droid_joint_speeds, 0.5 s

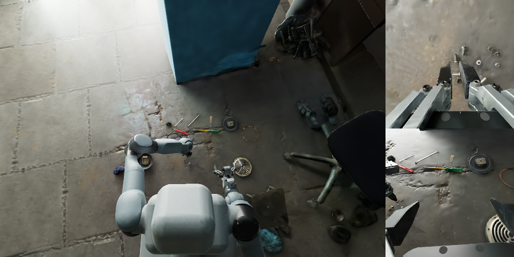R joints -115 72 28 122 11 -13 3, 296 -216 228, 80 11 -59, 14 -99 2, 101. L joints -3 -81 99 -66 -131 30 -32, 390 33 26, -1 0 -100, -47 -88 0, 12. Camera 77 -24 1554, 33 0 -94, 0 -100 0

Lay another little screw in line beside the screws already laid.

[0.00, 0.00, 0.00, 0.00, 0.00, 0.00, 0.00, 0.00, 0.02, 0.00, -0.03, 0.02, -0.10, -0.06, -0.07, 0.88]
